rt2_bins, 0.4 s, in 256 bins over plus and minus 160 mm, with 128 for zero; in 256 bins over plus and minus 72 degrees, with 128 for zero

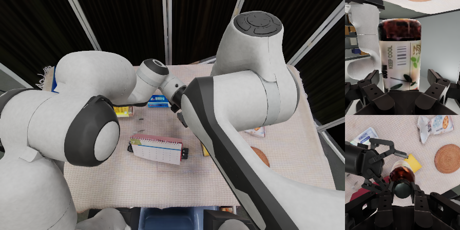R 396 -107 328, -2 -1 -100, -47 -88 1, 27. L 401 -108 224, -68 -74 1, 74 -68 0, 85. Camera 164 0 860, 37 4 -93, 8 -100 -1

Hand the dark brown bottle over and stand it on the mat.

0 128 128 129 128 128 128 254 129 129 128 128 128 128 0
